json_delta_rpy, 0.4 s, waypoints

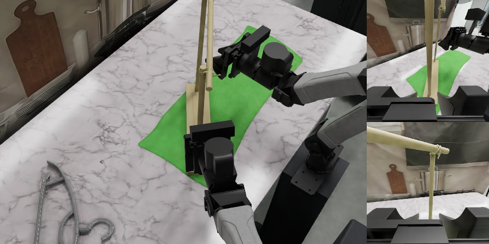R 374 -238 195, 100 -7 3, -7 -100 -5, 55. L 234 16 157, 71 -62 -33, -67 -75 -2, 55. Camera -77 499 1021, 37 -48 -80, -79 -61 0

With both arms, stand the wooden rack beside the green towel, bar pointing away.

{"right": {"position": {"x": -3.0, "y": -1.7, "z": -15.6}, "rotation": {"roll": 0.5, "pitch": 2.0, "yaw": -0.4}}, "left": {"position": {"x": -2.4, "y": -4.6, "z": 8.4}, "rotation": {"roll": -1.7, "pitch": -1.4, "yaw": -0.8}}}
